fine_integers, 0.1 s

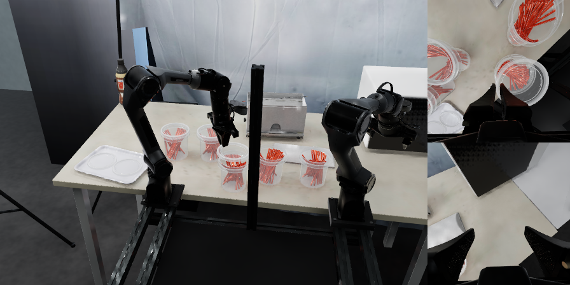R 200 -428 193, 50 -30 -81, -52 -85 0, 100. L 150 109 160, 6 -7 -100, -76 -65 0, 9. Camera -966 -34 836, 85 14 -52, 16 -99 0
20006,-42844,19270,27378,-7700,8756,9980,15030,10939,16009,28090,-13028,1331,949

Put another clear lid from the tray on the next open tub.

20008,-42867,19265,27381,-7704,8773,9980,14864,10012,15404,27845,-13125,1357,0
